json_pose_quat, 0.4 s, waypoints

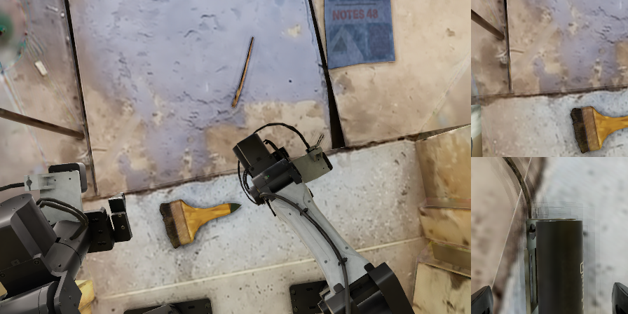R 278 -129 54, 11 -33 -94, -93 -37 2, 74. L 272 229 320, 50 -1 -87, -2 -100 0, 98. Camera 244 -6 963, 10 -1 -99, -15 -99 -1
{"right": {"position": [0.278, -0.129, 0.054], "rotation": [0.106, 0.816, -0.552, 0.140], "gripper": 0.074}, "left": {"position": [0.272, 0.229, 0.320], "rotation": [0.004, 0.966, -0.010, 0.257], "gripper": 0.098}}

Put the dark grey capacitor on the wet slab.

{"right": {"position": [0.275, -0.130, 0.039], "rotation": [0.105, 0.819, -0.547, 0.138], "gripper": 0.075}}
